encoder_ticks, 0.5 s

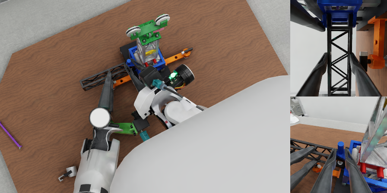R joints -20 -2 37 14 12 -26 7, 333 -15 113, 94 21 -27, 22 -98 0, 14. L joints -32 10 -49 45 62 35 -2, 328 37 82, 83 -55 0, 0 1 -100, 34. Camera 151 45 817, 15 -8 -99, -45 -89 0
1815,2029,2465,2213,2183,1756,2132,14,1690,2159,1488,2563,2757,2443,2023,34

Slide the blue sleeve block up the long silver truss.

1845,2010,2475,2156,2170,1742,2154,14,1690,2159,1488,2563,2757,2443,2023,0
